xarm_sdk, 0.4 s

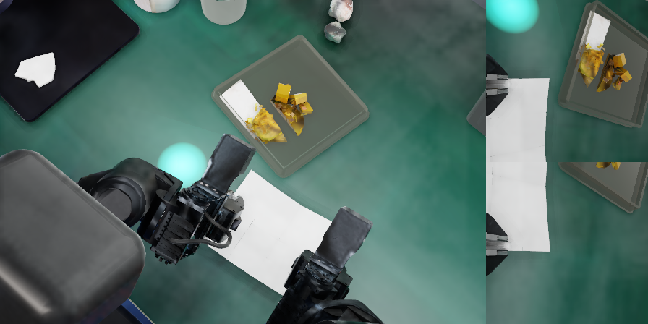R 365 -159 80, 51 6 -86, 11 -99 0, 9. L 344 25 78, 51 5 -86, 11 -99 1, 9. Camera 89 -216 1227, 26 22 -94, 64 -77 0
right.set_servo_cartesian([364.8, -158.9, 79.7, -179.8, -31.1, 6.3])
right.set_gripper_position(68)
left.set_servo_cartesian([344.3, 25.0, 78.0, 179.4, -30.6, 6.4])
left.set_gripper_position(69)

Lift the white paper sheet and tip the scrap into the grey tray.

right.set_servo_cartesian([349.2, -169.0, 24.0, -180.2, -30.0, 5.9])
right.set_gripper_position(0)
left.set_servo_cartesian([330.2, 24.1, 24.3, 179.9, -30.2, 5.9])
left.set_gripper_position(0)
